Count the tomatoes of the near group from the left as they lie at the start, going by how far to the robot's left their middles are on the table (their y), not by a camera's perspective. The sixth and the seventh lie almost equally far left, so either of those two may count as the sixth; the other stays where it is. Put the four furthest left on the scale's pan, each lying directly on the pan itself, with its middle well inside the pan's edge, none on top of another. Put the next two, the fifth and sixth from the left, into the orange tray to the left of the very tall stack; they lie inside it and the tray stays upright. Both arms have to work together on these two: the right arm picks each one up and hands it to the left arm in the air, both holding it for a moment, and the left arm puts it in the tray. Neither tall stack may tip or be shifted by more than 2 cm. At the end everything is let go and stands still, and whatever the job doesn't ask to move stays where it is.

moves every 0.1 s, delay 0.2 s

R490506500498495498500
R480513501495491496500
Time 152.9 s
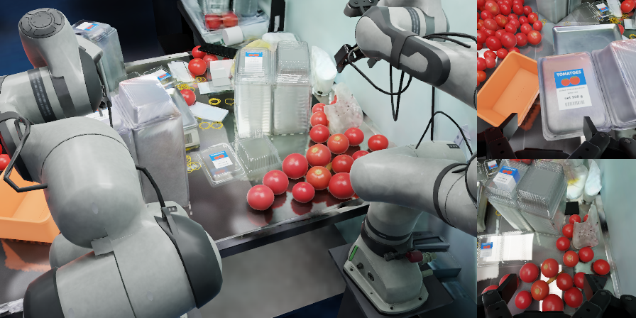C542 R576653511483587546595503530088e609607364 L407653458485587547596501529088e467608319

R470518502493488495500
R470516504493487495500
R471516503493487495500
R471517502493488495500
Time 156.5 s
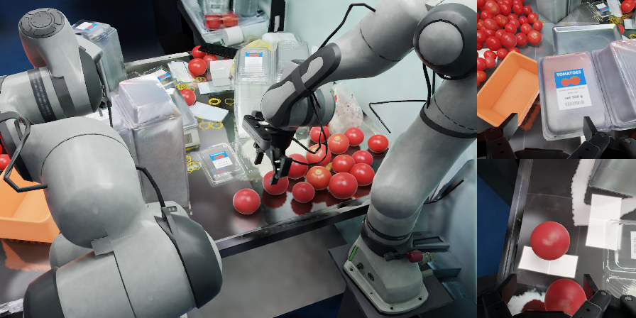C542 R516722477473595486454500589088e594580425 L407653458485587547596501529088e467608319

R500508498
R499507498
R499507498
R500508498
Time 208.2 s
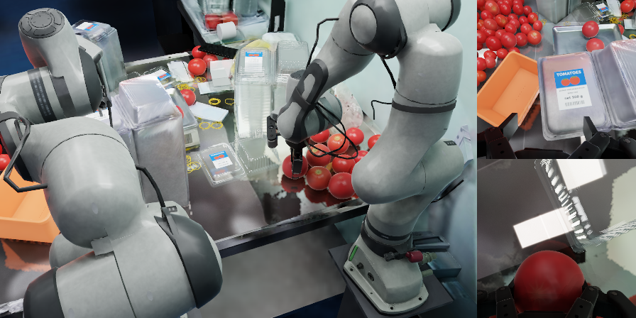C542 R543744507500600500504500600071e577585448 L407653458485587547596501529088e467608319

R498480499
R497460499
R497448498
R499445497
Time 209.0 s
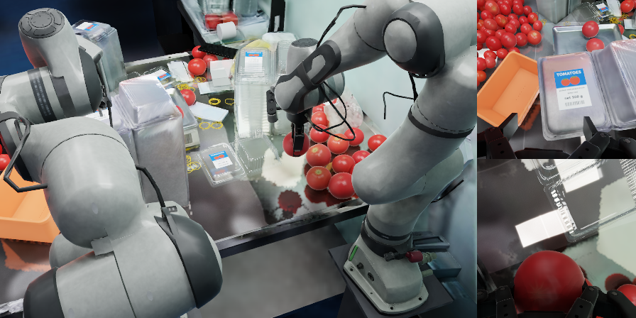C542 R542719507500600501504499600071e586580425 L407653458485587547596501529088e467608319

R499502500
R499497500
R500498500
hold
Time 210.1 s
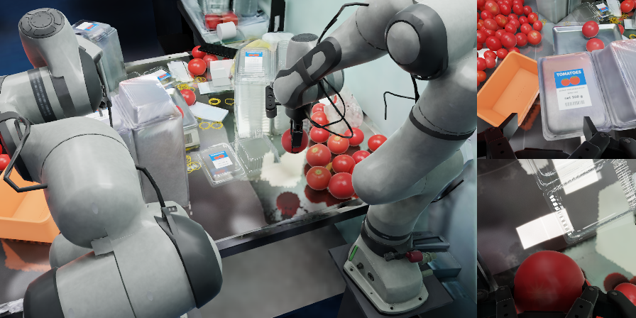C542 R537713508498600501508499600071e586580423 L407653458485587547596501529088e467608319

R462465508500508504490
R463466507500507503490
R465470507499506503490
R466474508499506503490
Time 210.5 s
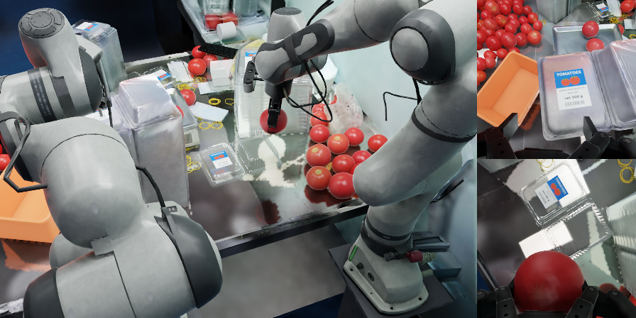C542 R520697511492600502518499598071e586580422 L407653458485587547596501529088e467608319

R470480510500505503490
R472482510500504502490
R472483509500505502490
R471483511500505502490
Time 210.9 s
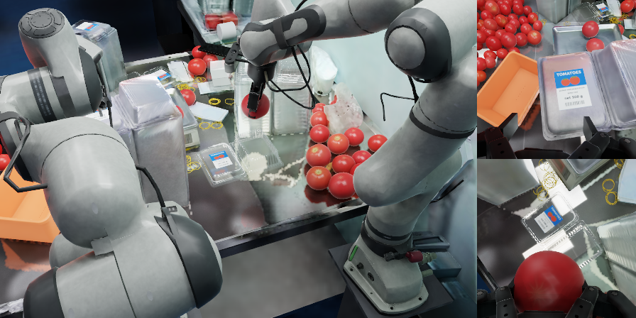C542 R508688515488599503525500597071e584581425 L407653458485587547596501529088e467608319

R470486513500504502490
R470489513500504502490
R470490516500505502490
R470491517500505502490
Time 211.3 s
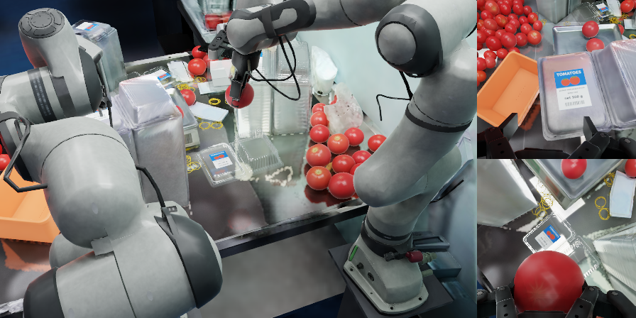C542 R496682520485599504531501595071e580581430 L407653458485587547596501529088e467608319

R470494518499505502490
R471496519499505502490
R471499520499505503490
R471500520499506503490
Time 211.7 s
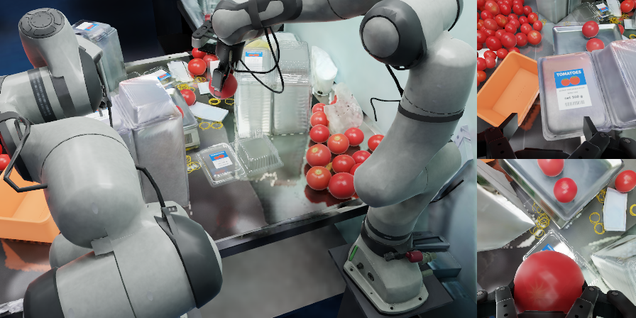C542 R485679526482598504537503593071e576583438 L407653458485587547596501529088e467608319

R471503521498506503490
R472505522498506503490
R473507523498506503490
R474508523498506503490
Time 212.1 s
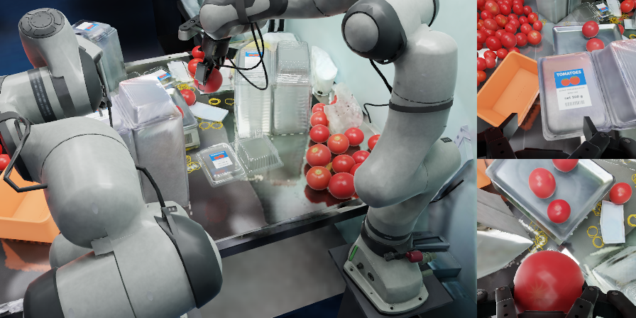C542 R472680535477597504546508589071e569588449 L407653458485587547596501529088e467608319

R474510523498506503490
R475512524499506503490
R476513524499506504490
R477514523499506504490
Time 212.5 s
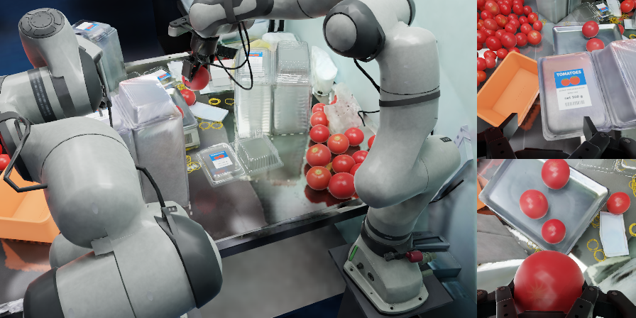C542 R462684544473596503553512584071e563595459 L407653458485587547596501529088e467608319

R478515523498506504490
R478516523498506503490
R478516523498505503490
R478515524498506503490
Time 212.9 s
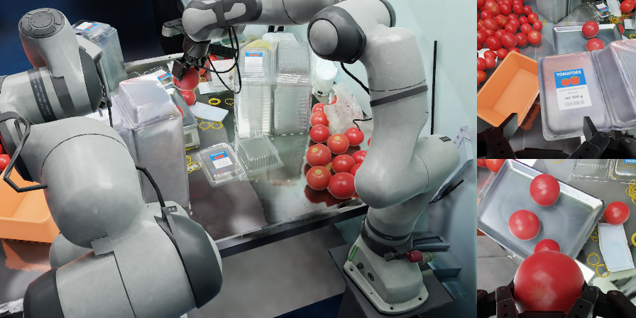C542 R454691553468595503559517579071e557603468 L407653458485587547596501529088e467608319

R478515524498506504490
R478516524498506504490
R478518522498506504490
R479519521499506504490
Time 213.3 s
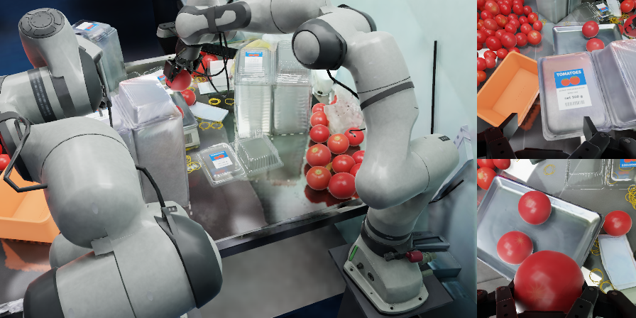C542 R445698562464593504564522573071e551614475 L407653458485587547596501529088e467608319

R481522518499505503490
R484524514499503502490
R489516509
R492513506
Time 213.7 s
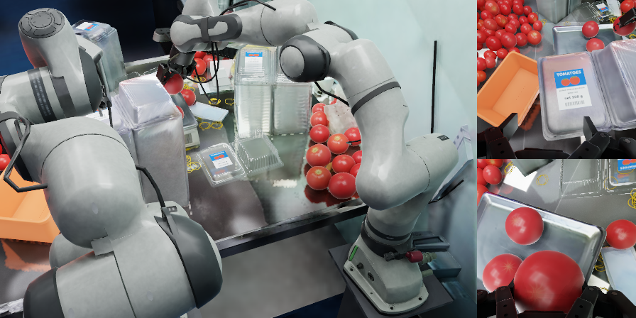C542 R438707569460592505568526569071e546626480 L407653458485587547596501529088e467608319

R494511504
R494516504
R496513503
R497507503
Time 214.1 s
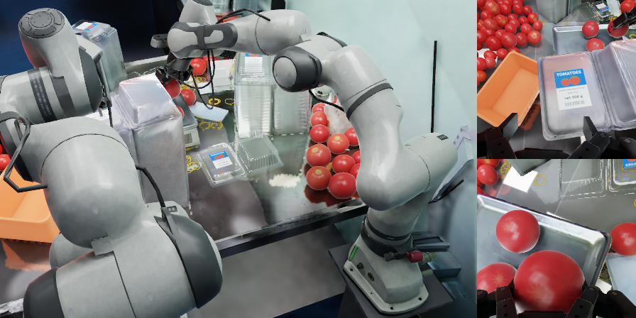C542 R435714571460592504568527569071e543633482 L407653458485587547596501529088e467608319

R498504501
R498508501
R498510502
R498506503
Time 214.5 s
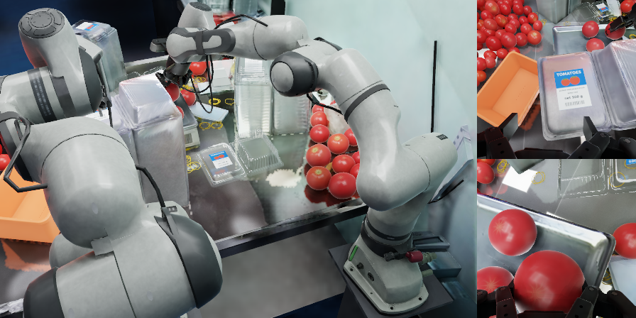C542 R435717571460592504568527569071e542636483 L407653458485587547596501529088e467608319

R498504502
R498505501
R499505501
R499503501500501500517
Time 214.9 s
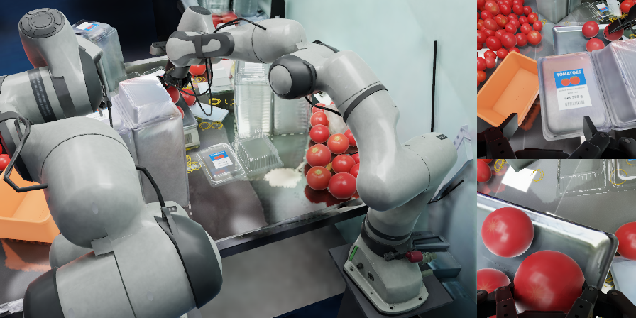C542 R434719571460592504568527568071e542638483 L407653458485587547596501529088e467608319

R500499502500501500517
R500499501500501500517
R500500500500500500511
R501502500
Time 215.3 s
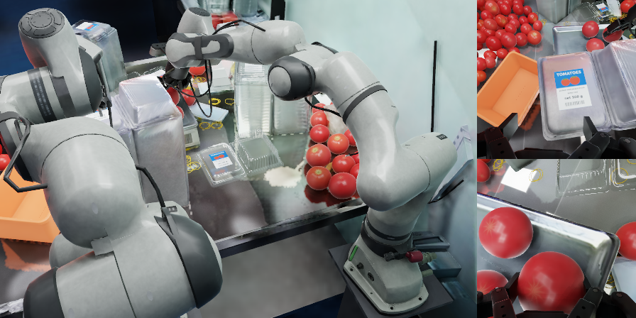C542 R434719572460591505568527568086e541639483 L407653458485587547596501529088e467608319

R501502500
R500502500
R500502500
hold
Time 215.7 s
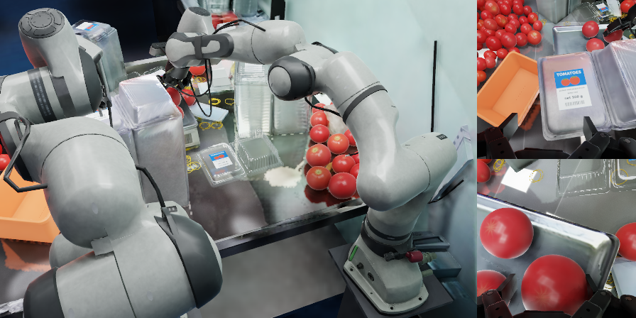C542 R434719572460591505568527568088e541639483 L407653458485587547596501529088e467608319

hold
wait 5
R506483499
R512466498
R521454487500500499500
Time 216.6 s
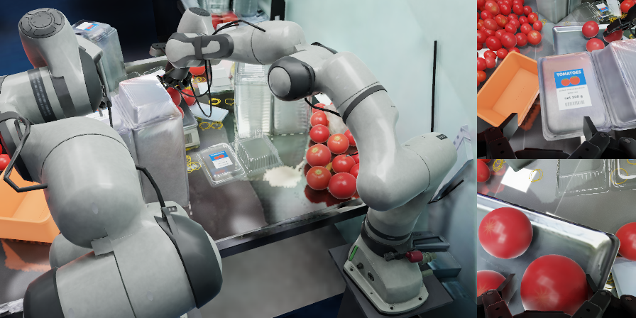C542 R434718572460591505568526568088e543635482 L407653458485587547596501529088e467608319

R525456477499500498500
R522471472500501497500
R519480473
R518486474500500497500
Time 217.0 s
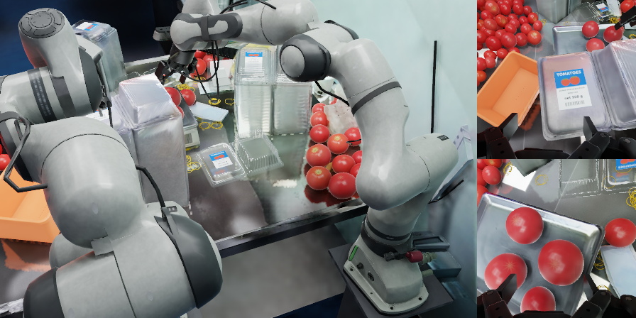C542 R442700565462592505569525568088e548619477 L407653458485587547596501529088e467608319

R520485474
R520482474500501497500
R521484473500501497500
R521486473501500497500
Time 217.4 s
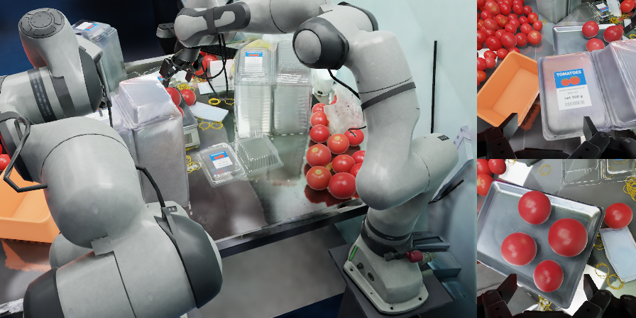C542 R449693555466594505570522568088e554606469 L407653458485587547596501529088e467608319

R522487474501500497500
R525488474
R526489474500501497500
R527491475500501497500
